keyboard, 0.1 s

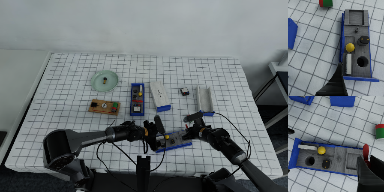R 225 798 335, -23 84 49, 93 4 37, 13. L 77 818 308, 57 80 19, 30 2 -96, 68. Camera 928, 1 83 56, 100 -1 0

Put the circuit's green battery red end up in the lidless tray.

R> a7 f7 s3 k2 e1 l1 x8 L> a14 r4 w3 q2 l1
